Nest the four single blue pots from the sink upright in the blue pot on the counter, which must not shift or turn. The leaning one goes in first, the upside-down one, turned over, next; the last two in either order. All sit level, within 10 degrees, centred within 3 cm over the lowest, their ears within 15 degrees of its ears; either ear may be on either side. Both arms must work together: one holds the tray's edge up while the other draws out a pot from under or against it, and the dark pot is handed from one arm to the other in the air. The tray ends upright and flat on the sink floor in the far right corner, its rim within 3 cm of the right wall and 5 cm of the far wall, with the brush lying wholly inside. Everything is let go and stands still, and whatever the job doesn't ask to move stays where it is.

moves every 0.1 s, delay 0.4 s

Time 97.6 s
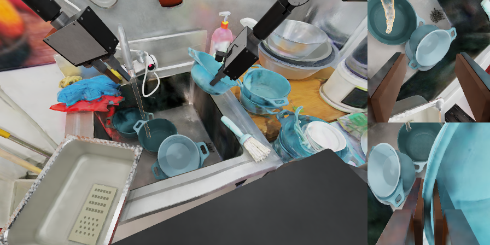C553 R527596366457590510535507593005e643519356 L455584347540592503584464459037e371532283 E478553

R509493513496526488496 L471545501505534517500
R509494514495527488496 L478550505504531516500
R509494513495527488496 L488553508504528514500
R509494513496527488496 L494554510504525512500
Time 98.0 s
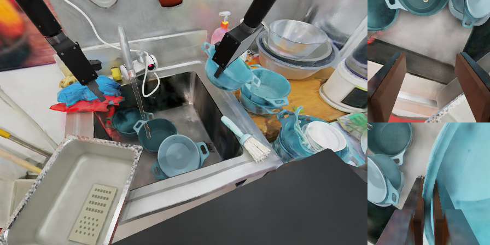C553 R531593372477596517568503573005e631507354 L438597346515599497559489420037e373535285 E478553

R513496514496527488496 L497554511503523512500
R517497515495528488496 L499554511503523512500e516531508
R530504516496522490496 L500552511503522511500e514531506
R543511517497517493496 L500551510502520510500
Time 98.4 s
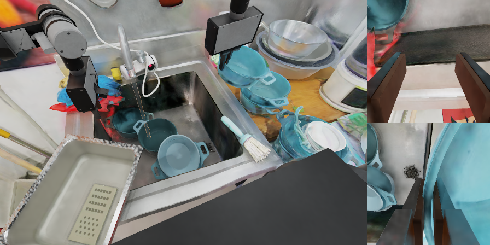C553 R537590378506599512594490533005e614500354 L429622350489599505512507401037e377545288 E478553

R547515515499510496496 L499539507501516508500
R547517512 L500528504501511506500
R537513508 L500514502501505503500
R525509505 L500503500
